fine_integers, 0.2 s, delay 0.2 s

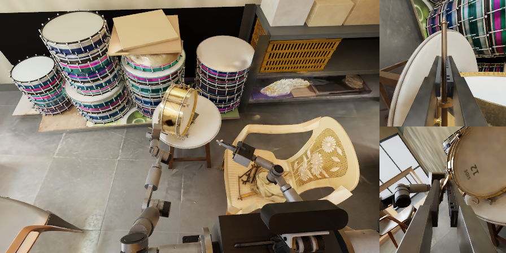R 532 23 362, 55 84 2, 72 -46 -53, 8. L 748 386 194, 82 6 -56, 56 -24 79, 5. Camera -46 230 1328, 58 -4 -81, -7 -100 1
53233,2265,36207,-16506,-3621,-12374,829,74761,38613,19359,18587,14991,10372,507

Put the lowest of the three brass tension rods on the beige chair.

53211,2273,36202,-16521,-3614,-12379,0,74432,38743,19627,18159,15745,11979,0
